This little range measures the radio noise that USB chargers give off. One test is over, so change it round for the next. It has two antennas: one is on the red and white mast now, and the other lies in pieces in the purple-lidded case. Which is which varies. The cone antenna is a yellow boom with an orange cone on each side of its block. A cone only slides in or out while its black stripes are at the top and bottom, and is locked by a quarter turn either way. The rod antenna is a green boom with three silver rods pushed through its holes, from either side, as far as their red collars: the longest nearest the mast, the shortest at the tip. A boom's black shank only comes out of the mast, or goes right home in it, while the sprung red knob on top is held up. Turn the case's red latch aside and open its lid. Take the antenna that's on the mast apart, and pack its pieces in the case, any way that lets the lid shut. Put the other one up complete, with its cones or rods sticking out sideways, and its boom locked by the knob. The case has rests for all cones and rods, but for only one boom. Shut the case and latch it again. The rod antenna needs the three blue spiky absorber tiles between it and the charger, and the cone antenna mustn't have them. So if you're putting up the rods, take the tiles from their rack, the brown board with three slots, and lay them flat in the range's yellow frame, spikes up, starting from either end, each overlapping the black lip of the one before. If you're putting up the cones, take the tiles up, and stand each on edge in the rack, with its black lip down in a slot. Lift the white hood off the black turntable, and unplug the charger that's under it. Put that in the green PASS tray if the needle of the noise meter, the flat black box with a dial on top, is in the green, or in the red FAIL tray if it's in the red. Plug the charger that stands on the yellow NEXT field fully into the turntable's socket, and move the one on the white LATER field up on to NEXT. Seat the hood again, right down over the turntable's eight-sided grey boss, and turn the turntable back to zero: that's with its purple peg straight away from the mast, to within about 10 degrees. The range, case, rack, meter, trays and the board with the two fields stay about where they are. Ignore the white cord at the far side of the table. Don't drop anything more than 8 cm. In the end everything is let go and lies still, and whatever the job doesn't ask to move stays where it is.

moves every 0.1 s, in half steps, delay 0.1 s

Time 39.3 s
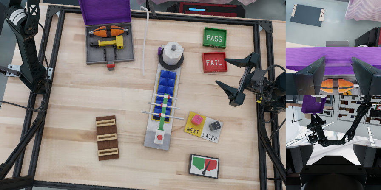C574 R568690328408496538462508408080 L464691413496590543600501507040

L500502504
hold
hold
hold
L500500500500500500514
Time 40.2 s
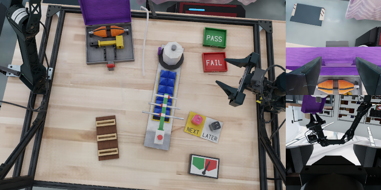C574 R568690328408496538462508408080 L464692414496591542600502507052

hold
L501474479
L502448457
L502450462500500500495
L498466476500498500495
L499486490500498500490
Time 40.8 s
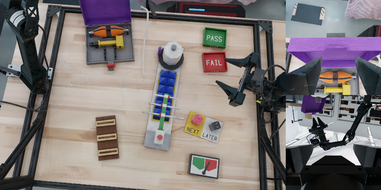C574 R568690328408496538462508408080 L465684408496591541600502507049

L500496496500500500490
L500498500500500500490
L500500500500500500492
L500500500500500500495
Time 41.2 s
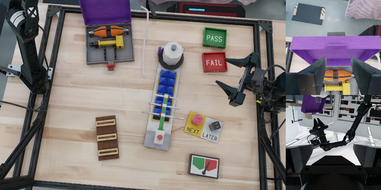C574 R568690328408496538462508408080 L465683407495591541600502507036

hold
hold
hold
L501502498500504500500
L504510493498512503500
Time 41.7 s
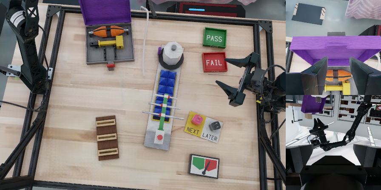C574 R568690328408496538462508408080 L465683407495591541600502507033

L507520488492522509500
L510532480489532514500
L514540473488542516500
L512548468487548518500
